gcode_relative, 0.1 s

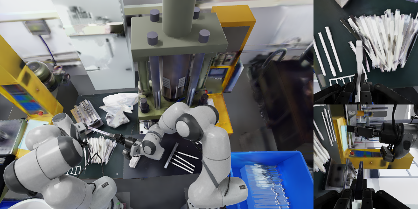R 399 259 190, 42 91 -2, 2 2 100, 16. L 345 467 141, -13 2 -99, -17 -99 1, 8. Camera -101 -28 1327, 53 -1 -85, -6 -100 -2

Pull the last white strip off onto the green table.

T1 G91 G1 X-0.1 Y0.3 Z0.3 A0.0 B0.0 C0.0 S0.0
T2 G91 G1 X2.6 Y6.5 Z-4.7 A0.0 B0.0 C0.7 S0.1
